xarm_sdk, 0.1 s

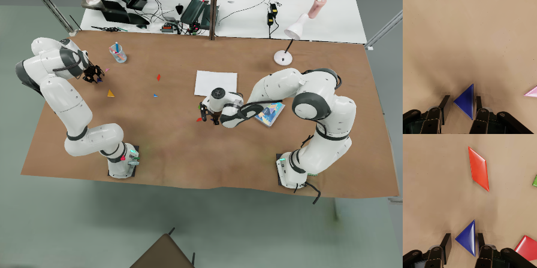R 268 -42 15, 0 -1 -100, 98 19 0, 39. L 537 826 14, 0 0 -100, 86 -52 0, 39. Camera -209 18 1172, 31 2 -95, 6 -100 0
right.set_servo_cartesian([267.9, -41.8, 15.0, -179.7, 0.3, 101.0])
right.set_gripper_position(379)
left.set_servo_cartesian([536.9, 826.0, 14.0, -179.8, 0.0, 59.0])
left.set_gripper_position(379)

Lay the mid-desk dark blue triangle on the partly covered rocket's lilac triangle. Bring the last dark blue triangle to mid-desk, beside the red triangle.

right.set_servo_cartesian([268.4, -40.6, 13.0, -179.8, 0.2, 101.0])
right.set_gripper_position(380)
left.set_servo_cartesian([537.8, 826.4, 12.8, -180.1, 0.0, 59.0])
left.set_gripper_position(377)
